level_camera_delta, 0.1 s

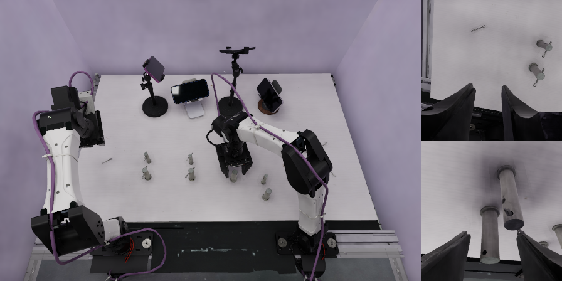R 88 912 425, 2 100 -1, 98 -2 20, 54. L -360 738 447, -11 87 49, 98 0 21, 30. Camera 960, 0 85 52, 100 0 0

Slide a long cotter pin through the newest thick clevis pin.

R499472499499499501501 L500500500500500500501
